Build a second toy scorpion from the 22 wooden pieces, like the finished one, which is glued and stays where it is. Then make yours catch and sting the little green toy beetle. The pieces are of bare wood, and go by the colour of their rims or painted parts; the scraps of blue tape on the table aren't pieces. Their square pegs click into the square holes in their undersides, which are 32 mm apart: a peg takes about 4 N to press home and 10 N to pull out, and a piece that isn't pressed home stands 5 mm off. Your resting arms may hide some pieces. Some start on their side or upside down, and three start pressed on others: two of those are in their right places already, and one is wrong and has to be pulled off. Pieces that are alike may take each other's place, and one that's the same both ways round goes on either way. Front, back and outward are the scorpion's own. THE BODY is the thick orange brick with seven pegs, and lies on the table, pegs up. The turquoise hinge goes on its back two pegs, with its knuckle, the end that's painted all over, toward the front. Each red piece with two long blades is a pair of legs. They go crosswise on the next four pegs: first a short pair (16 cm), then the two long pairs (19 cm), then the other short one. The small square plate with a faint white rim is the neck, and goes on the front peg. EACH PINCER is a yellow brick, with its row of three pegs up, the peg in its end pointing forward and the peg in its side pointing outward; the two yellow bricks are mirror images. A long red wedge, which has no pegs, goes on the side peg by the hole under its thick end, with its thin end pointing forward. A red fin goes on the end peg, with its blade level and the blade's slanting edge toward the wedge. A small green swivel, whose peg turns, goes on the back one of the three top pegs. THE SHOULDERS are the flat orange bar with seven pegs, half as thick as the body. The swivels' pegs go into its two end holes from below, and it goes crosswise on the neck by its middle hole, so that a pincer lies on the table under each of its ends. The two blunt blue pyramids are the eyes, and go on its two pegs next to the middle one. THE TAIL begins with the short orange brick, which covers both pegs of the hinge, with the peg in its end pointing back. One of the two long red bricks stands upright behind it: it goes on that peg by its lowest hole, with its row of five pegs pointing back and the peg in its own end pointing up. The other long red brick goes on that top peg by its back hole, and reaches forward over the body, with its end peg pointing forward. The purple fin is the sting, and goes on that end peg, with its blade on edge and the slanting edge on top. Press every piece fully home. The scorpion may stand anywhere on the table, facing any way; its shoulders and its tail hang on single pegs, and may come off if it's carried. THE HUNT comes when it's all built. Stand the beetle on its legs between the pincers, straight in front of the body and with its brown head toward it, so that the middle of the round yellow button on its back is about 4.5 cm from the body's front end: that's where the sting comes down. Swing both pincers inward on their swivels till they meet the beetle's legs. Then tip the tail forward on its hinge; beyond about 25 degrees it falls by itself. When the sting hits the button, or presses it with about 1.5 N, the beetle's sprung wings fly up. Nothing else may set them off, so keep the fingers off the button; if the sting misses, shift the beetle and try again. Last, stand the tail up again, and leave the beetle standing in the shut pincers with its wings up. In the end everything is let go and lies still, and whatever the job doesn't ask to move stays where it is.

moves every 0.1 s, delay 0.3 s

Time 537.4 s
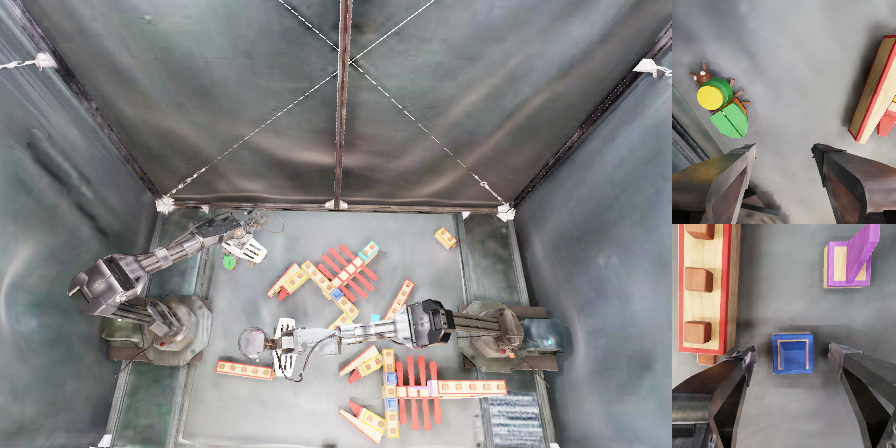C564 R460806290461592500503501600055 L436785354497600497413499548046

R499497500499500501471
R498497500500500501471
R498497500500501501471
R499493500
R499488500
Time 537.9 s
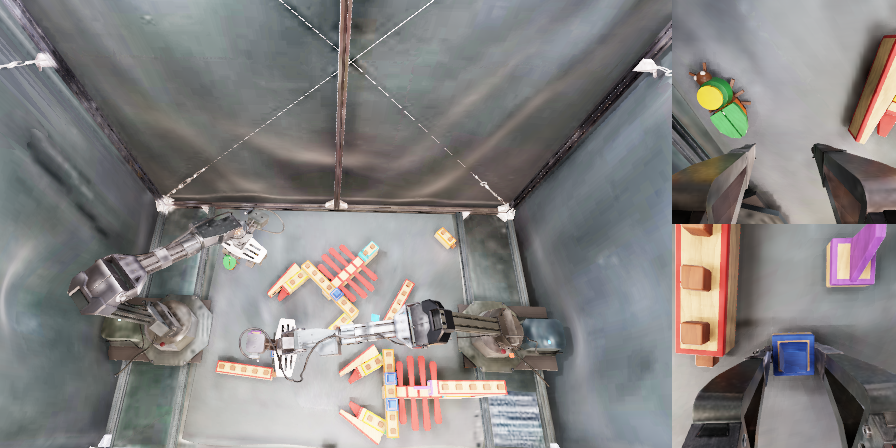C564 R461807290461592500503501600030 L436785354497600497413499548046

R499478500
R499467500
R500455509500503502490
R501445517499506503490
R504448528499510503490
R506455539500514503490
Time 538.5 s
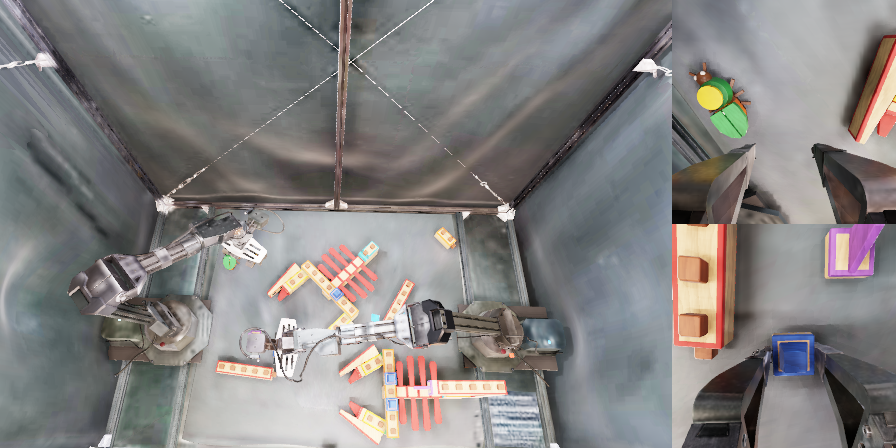C564 R463805291465594501504501600030 L436785354497600497413499548046

R510463545500515503490
R513467544500515502490
R515470542501515502490
R516469541501515503490
R510475528501510503490
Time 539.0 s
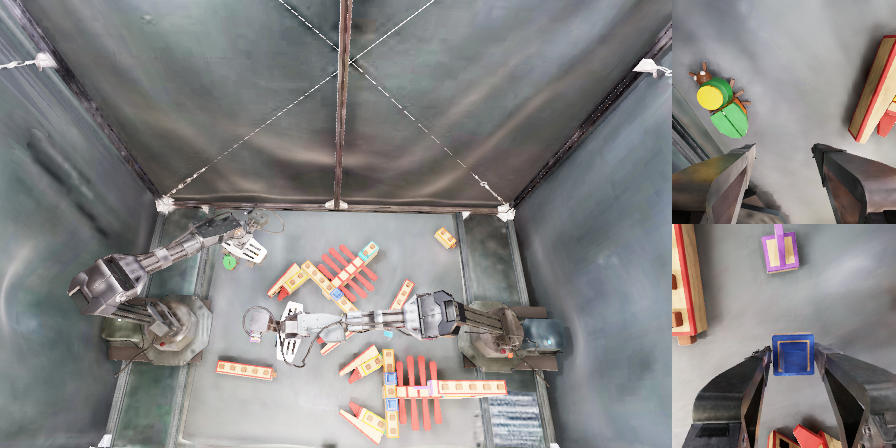C564 R466793302465594506519501598030 L436785354497600497413499548046

R512476528501510503490
R515476530500512503490
R517474534500513503490
R519474538501514503490
R522474539501515503490
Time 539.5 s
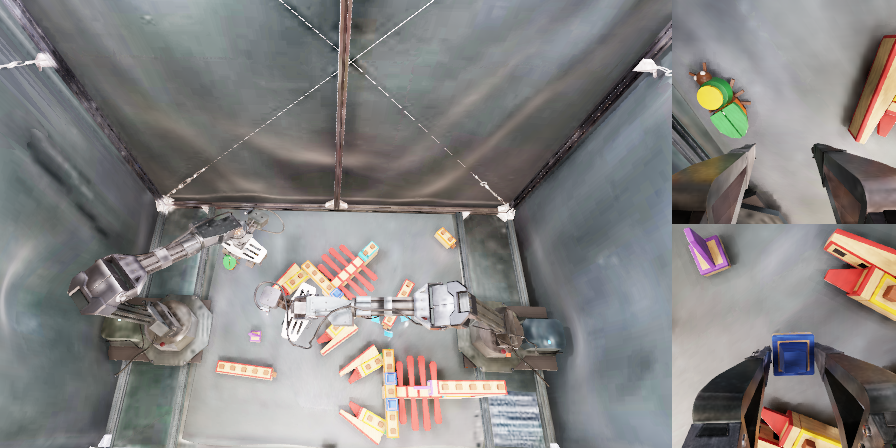C564 R474788315468594513539500592030 L436785354497600497413499548046

R518477531501512503490
R520477529501512503490
R523479531501513502490
R517481524501509503490
R518484524501509502490
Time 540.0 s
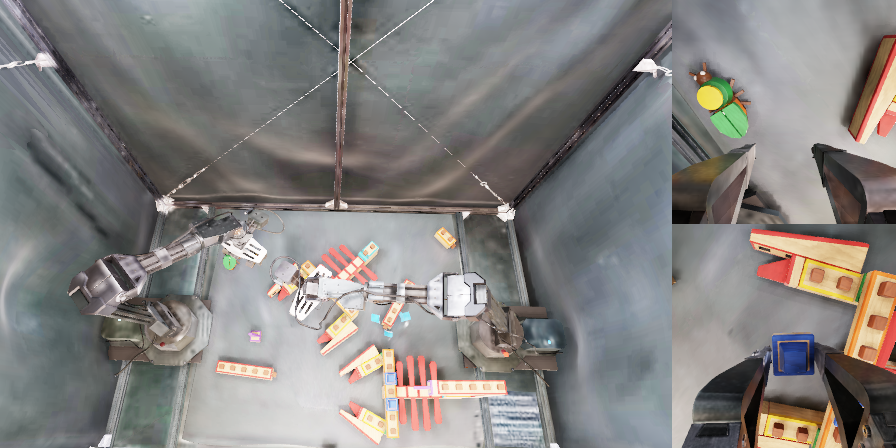C564 R482782327470594519555500584030 L436785354497600497413499548046

R520486525501511503490
R514487519501508502490
R513492519502507503490
R513498517501507502490
R510498513501505503490
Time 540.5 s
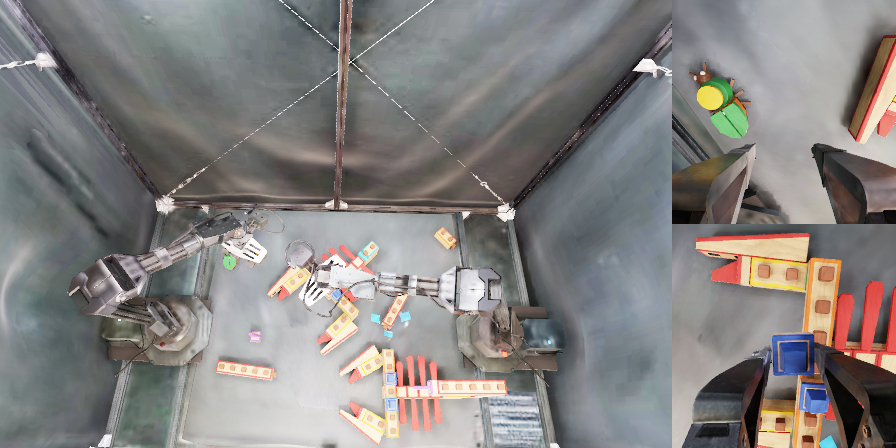C564 R490779336473593524566500575030 L436785354497600497413499548046

R505500511501503503490
R502502507501502502490
R501502505
R501501505
R501503506
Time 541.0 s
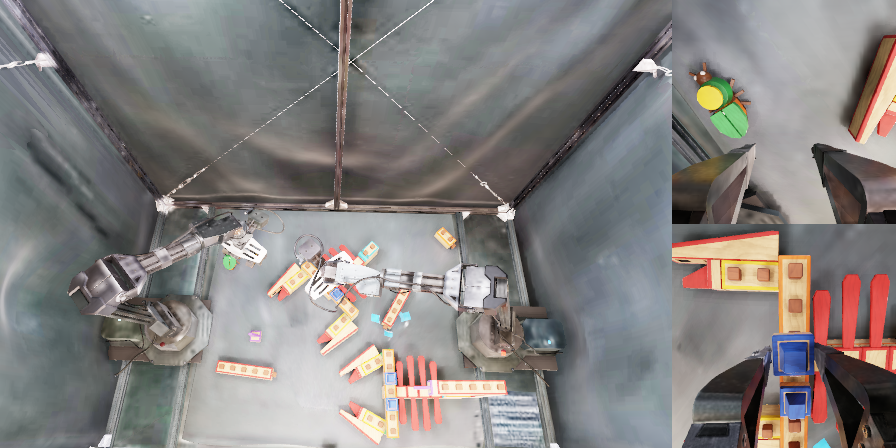C564 R494782340474593526571501570030 L436785354497600497413499548046

R500503505
R500506505
R501505505
R501506505
R501506505
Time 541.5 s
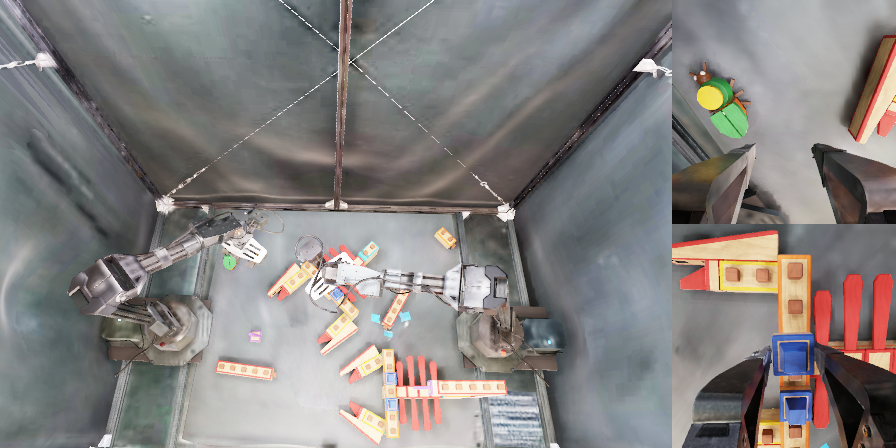C564 R494784340473593526572501570030 L436785354497600497413499548046

R501505505
R501504505
R501502504
R501501504
R501501505
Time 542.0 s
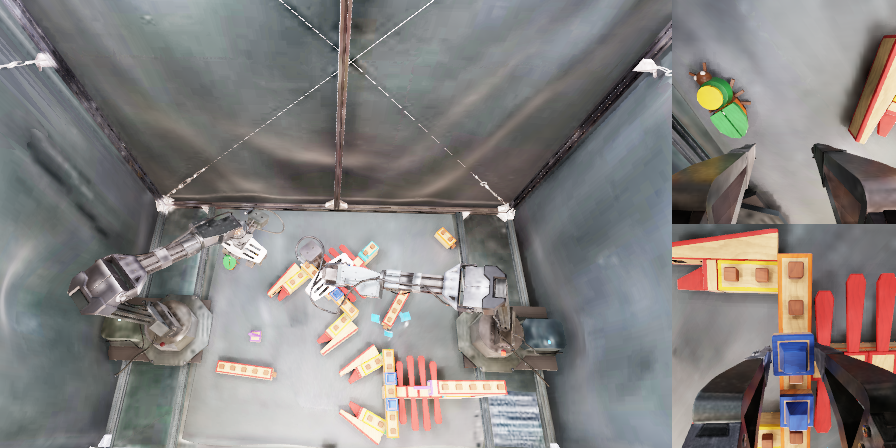C564 R494785340473592526572501570030 L436785354497600497413499548046

R500501504
R501502504
R501500504
R500500504
R501501505
R500500505
R501501505
R500500505
R501500505
R500500504
R500501505
R501501505
R500500504
R501500505
R500500505
R500500505
R501500505
R500500505
R501500505
R501501505
R501502506
R500503506
R501505506
R501505507
R500504507
R501505507
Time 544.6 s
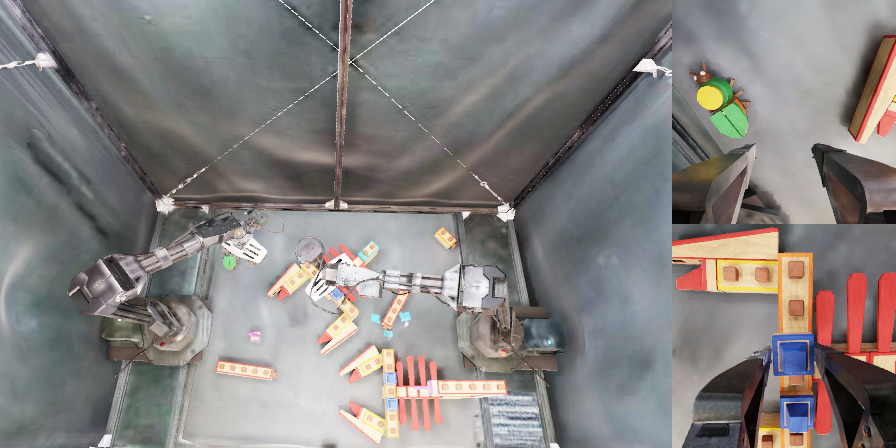C564 R494786340473592526572501570030 L436785354497600497413499548046

R502504506
R502503505
R501501505
R501501505
R501501505
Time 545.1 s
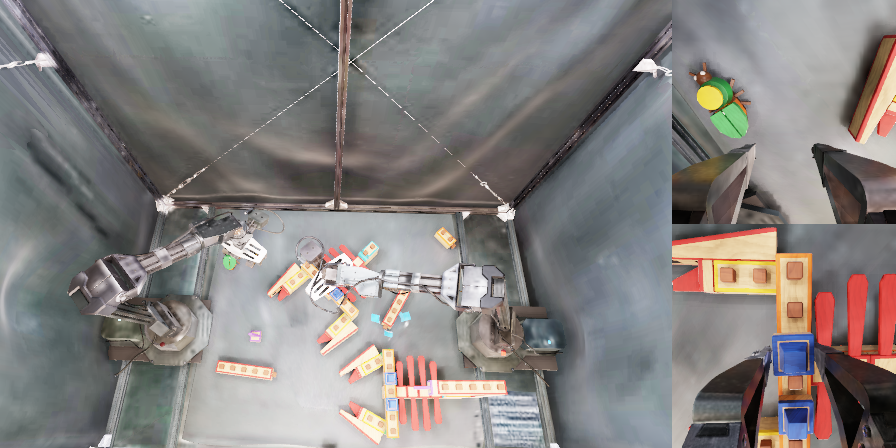C564 R494787341473593526572501570030 L436785354497600497413499548046

R501501505
R501500505
R501501505
R501501505
R501500505
R502501506
R501500506
R501501505
R501500505
R501501505
R501501505
R501501506
R501501506
R501501504
R500501503
R500501503
R500500503
R500500503
R501501503
R500500503
R500501502
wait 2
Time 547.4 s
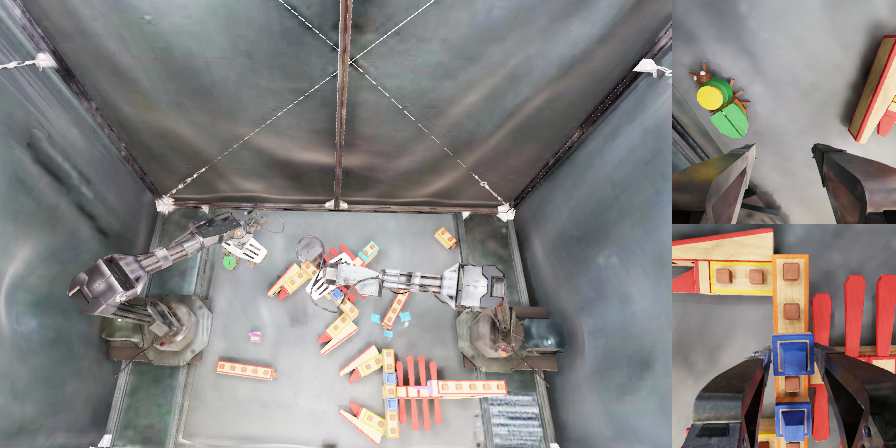C564 R494787342473592527572501569030 L436785354497600497412499548046

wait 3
R499499499
R499499497
R499499497
R499499497
R499499496
R499499497
R499499497
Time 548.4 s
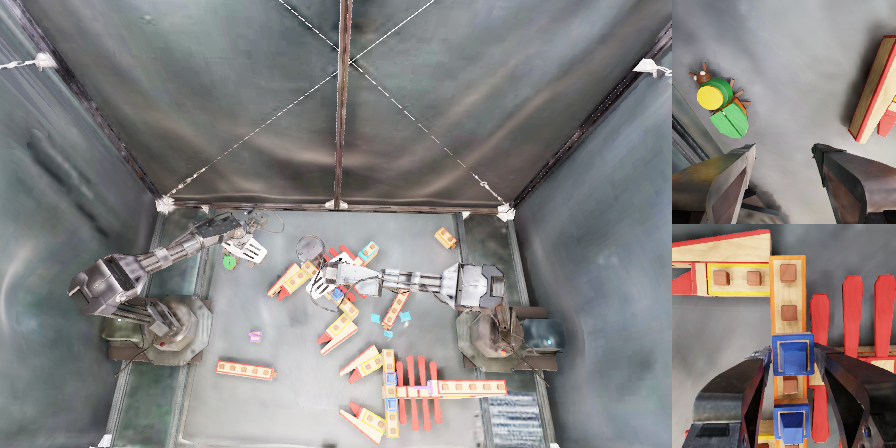C564 R494788342473592527573501569030 L436785354497600497412499548046

R499499497
R499499497
R498499496
R499500497
R499500497
R498499496
R500501497
R498499496
R499499496
R498499497
R499499497
R499499497
R498499497
R499499497
R499499496
R499499497
R499499497
R498499496
R499498497
R499498497
R499499496
R498499497
R499499497
R499499496
R499499496
R499499496
R499499496
R499499497
R499499496
R499499497
R498498497
R498499496
R499499497
R499499497
R499499496
R499499496
R498498497
R499499497
R499499497
R499499497
R499499497
R498499497
R499499497
R499499496
R498499496
R499499497
R498499496
R499500497
R499500497
R498501497
R498502496
R499502496
R499501496500499499490
R500503496
R500504496
R500504497
R500505496
R500505496
R501505496
R501504496
R501505496
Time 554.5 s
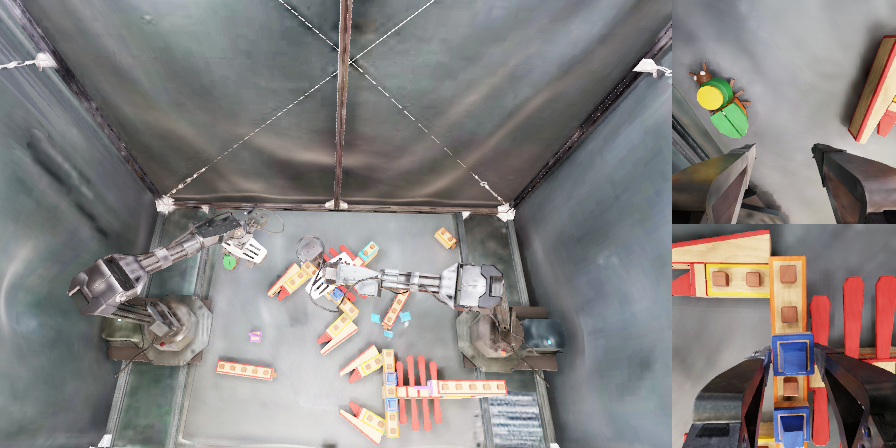C564 R494788342473592527573501569030 L436785354497600497412499548046

R501505495
R501505495
R501505495
R501505496
R501503496
R500500495
R499499493
R499497493499499500490
R498497493
R498497493
R498499493
R499500494
R499501495
R500503495500499499490
R499503495
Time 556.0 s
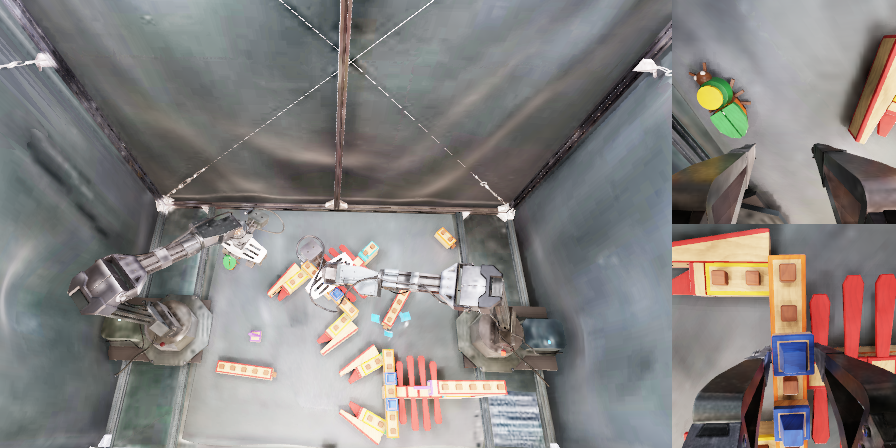C564 R494788342474593527573501568030 L436785354497600497412499548046

R500504496
R501505497
R500505497
R500504496
R500504496
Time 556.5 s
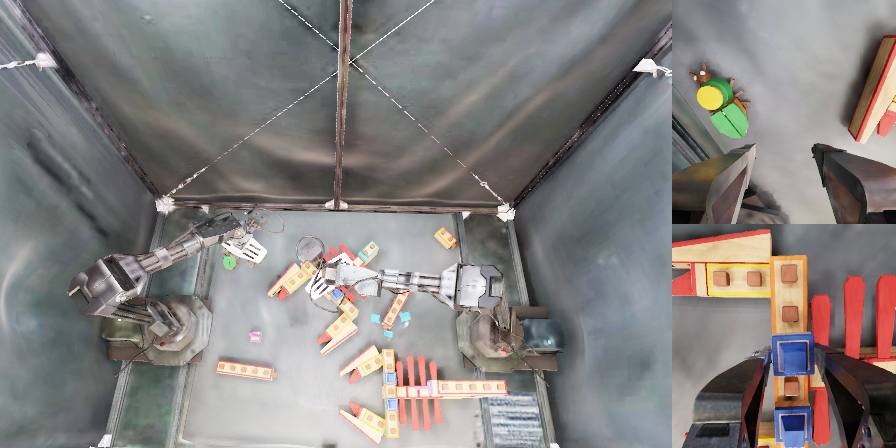C564 R494788342473592527573501569030 L436785354497600497412499548046

R501506496
R501504496
R501506496
R501505496
R501505495
R501505496
R501505495
R501505496
R501505496
R501505495
R501504496
R501505496
R501505496
R501505495
R501502495
R501501495
R500498496
R500497495499499500490
R499497494
R499497495
R500499496
R500500495500499499490
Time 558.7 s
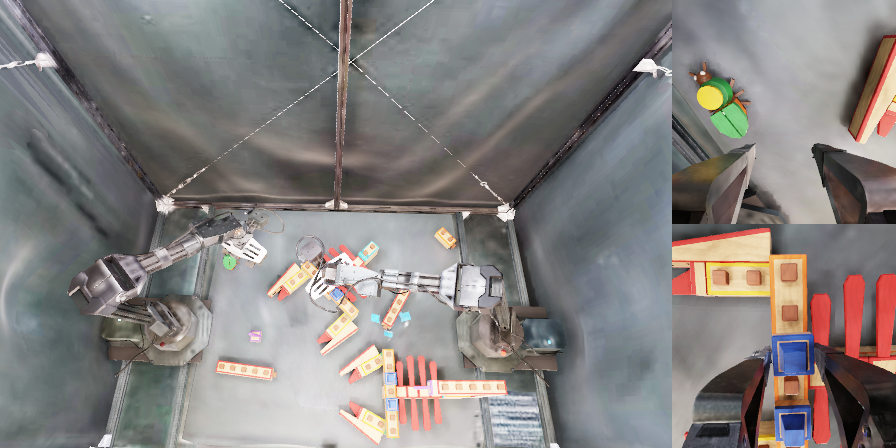C564 R494788342474593527573501569030 L436785354497600497412499548046

R500501497
R500502496
R500502498
R500504497
R500504498
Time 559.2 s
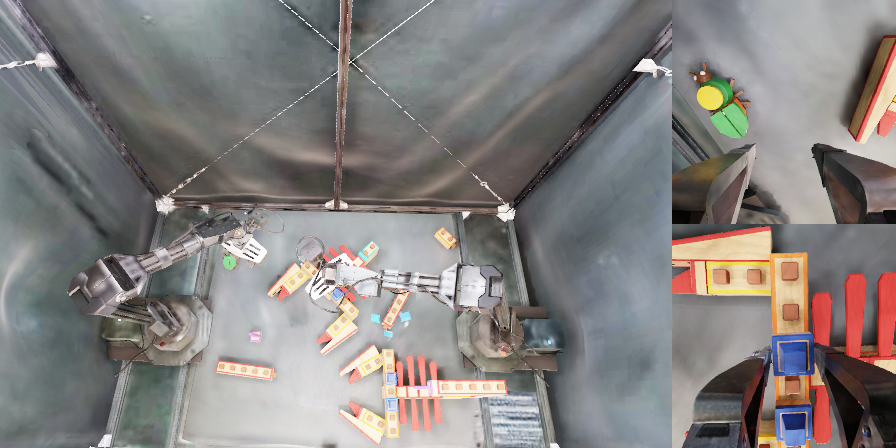C564 R494789342474593527573501569030 L436785354497600497412499548046

R500504498
R500503497
R500502497
R500501498
R500501498
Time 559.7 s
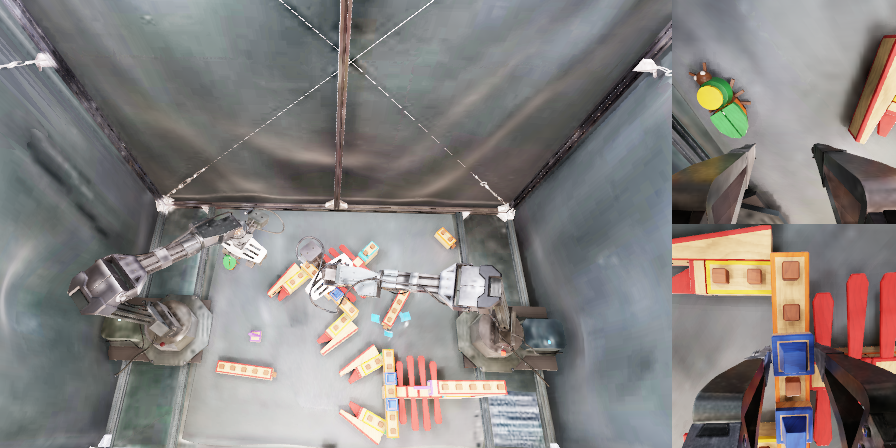C564 R494789342474593527573501569030 L436785354497600497412499548046

R500501498
R500501498
R500501497
R500501498
R500501498
R501501498
R500501498
R500501498
R501501498
R500501498
R500501498
R500501498
R500501497
R500501498
R500501498
R500501498
R500501498
R500501498
R500501498
R500501498
R500501498
R501504498500500499490
R502507497499499498490
R503509497
R504513496497500498490
R504515497498500496490
R504516495499499494490
R505518494501499495490
R504518494502499497490
R505517494500499499490
R507517496498499500490
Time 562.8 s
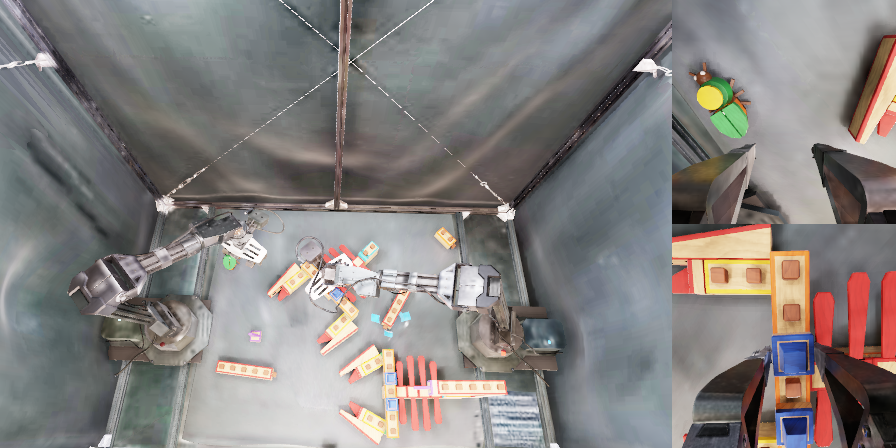C564 R494790342474593527573500568030 L436785354497600497412499548046

R508516497498499497490
R508516499498499495490
R507516498498499494490
R505516496498499494490
R505515496499499495490
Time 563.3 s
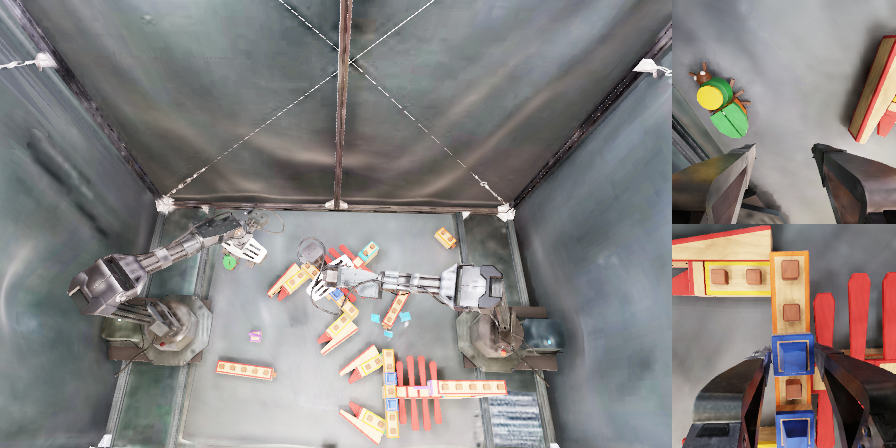C564 R494791342472592528573502568030 L436785354497600497412499548046

R507517498499499495490
R506516497499499495490
R506516497499499495490
R506516497498499496490
R506517497498499495490
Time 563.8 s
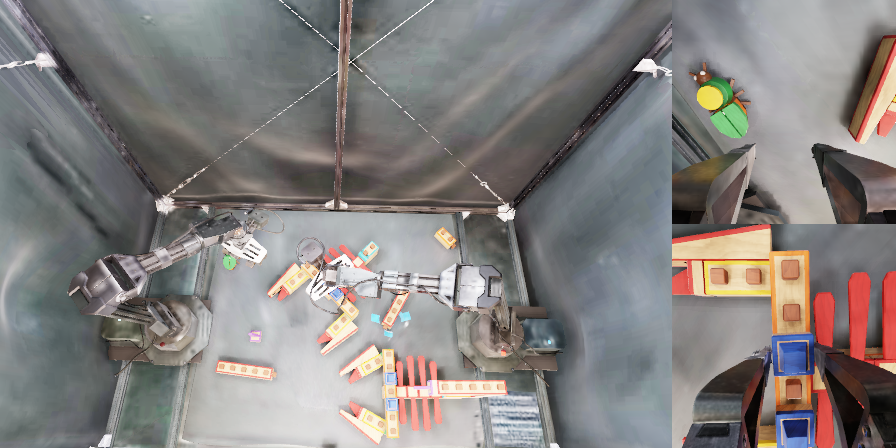C564 R494791342473592527573501568030 L436785354497600497412499548046

R506516497499499495490
R506515498499499496490
R506516497499499495490
R505514497498499495490
R504511497498499495490
R505513496497499495490
R505514497497499495490
R506517497496499495490
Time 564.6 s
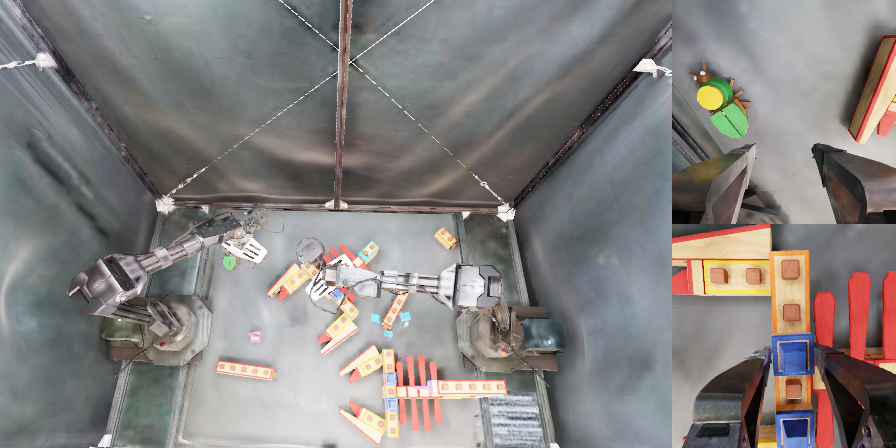C564 R494791342473593527573501568030 L436785354497600497412499548046

R507520496494499495490
R506521495496499493490
R508524493499499490490
R509524494503498491490
R509522495504499495490
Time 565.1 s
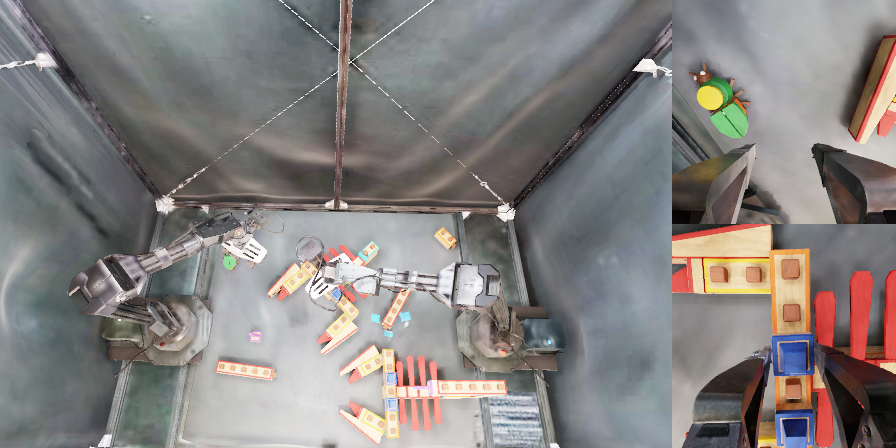C564 R494791342474594524573503568030 L436785354497600497412499548046

R510523496501499498490
R512522498498499500490
R510522496497499497490
R508522495497499493490
R508521495497499492490
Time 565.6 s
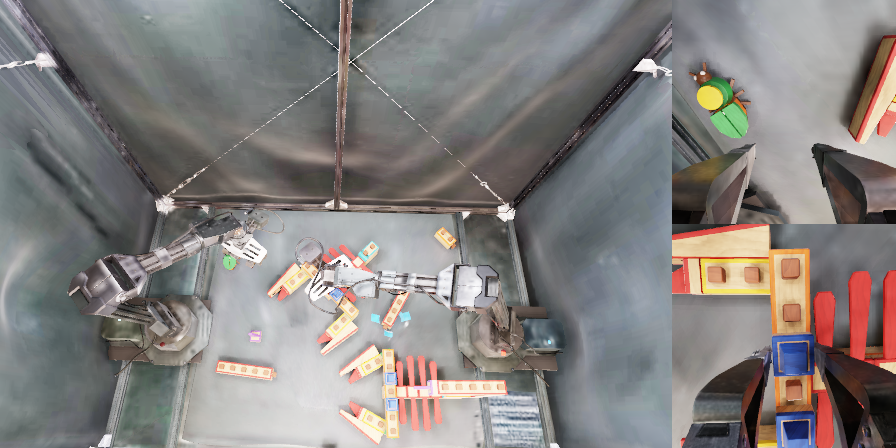C564 R494791342473592527573501569030 L436785354497600497412499548046

R508521495497499492490
R508521496498500494490
R508520496498500494490
R508520497498500494490
R508520496498499494490
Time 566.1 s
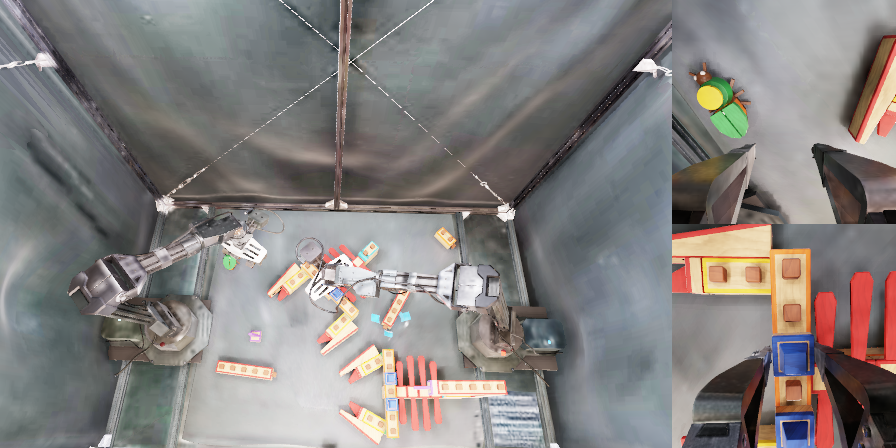C564 R494791342474593526573501569030 L436785354497600497412499548046

R508521496498500494490
R508521496498499494490
R508518496498499495490
R507516496498499495490
R505511497498500496490
R503508498499499497490
R504509498499499497519
R504510497499499497519
R504510498499500497516
R502502498
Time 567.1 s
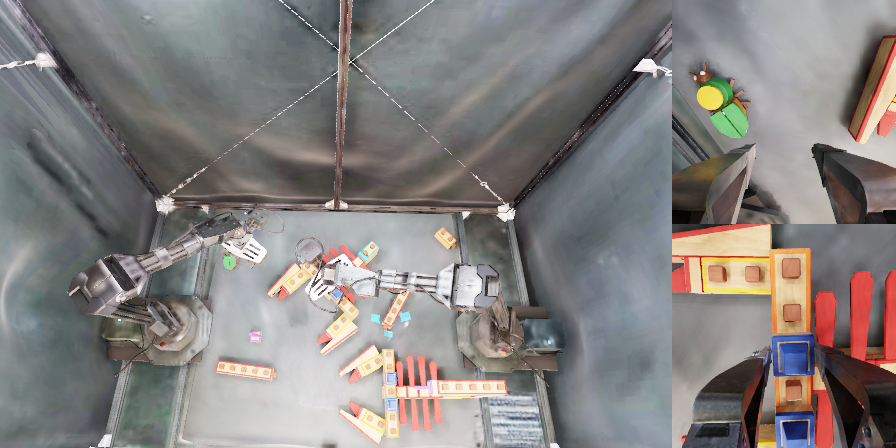C564 R494791342475593526573501569031 L436785354497600497412499548047

R501499498
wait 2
R501495499 L503500495500502500500
R500489499 L505500491500504500500
R499476500 L509499483500507500500
R496464501 L512499476500509500500
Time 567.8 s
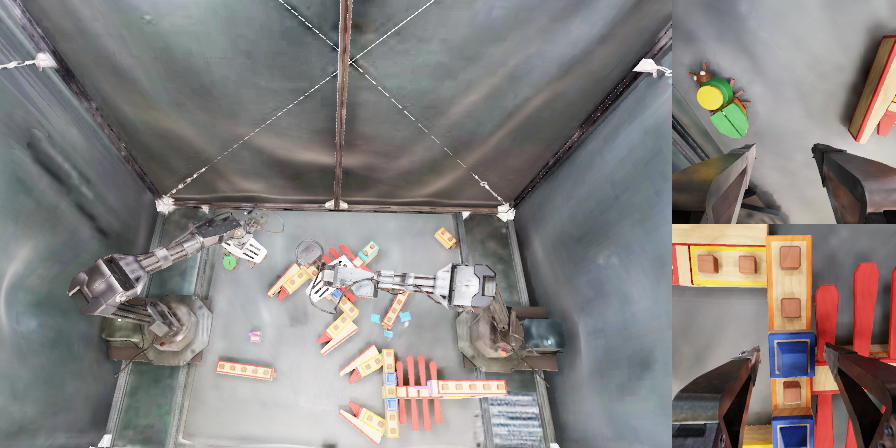C564 R495795341478594525572499569048 L436785354497600497413499548047

R502454509501500503500 L513498470500511500500
R509452516501501504500 L512498466500512500500
R512459518502501504500 L510498471500511499500
R519466524502502503500 L508499470500511499500
R526472525 L506500467500512500500
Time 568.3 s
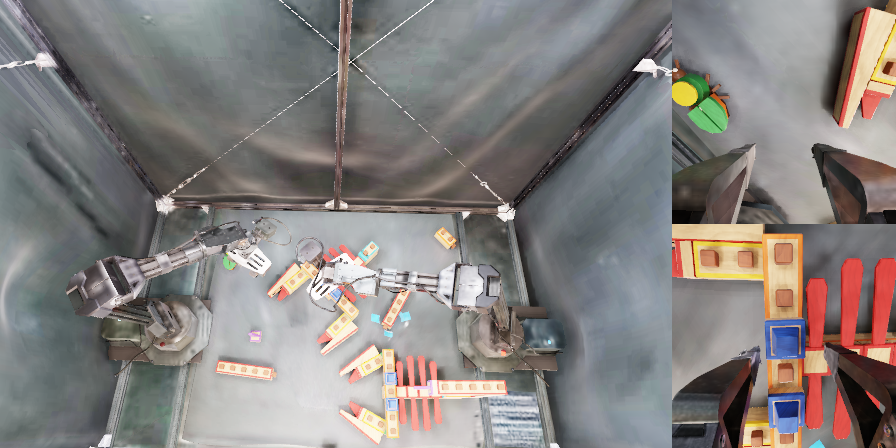C564 R497788341480595524572497570048 L441785346497600497419499558047

R530473526501502500500 L507500463500514500500
R522479519 L505499474500510500500
R525484516500501500506 L502499474500509500506
R530486516500500499506 L500500470500510500506
R536485519500501499500 L501500462500514500500
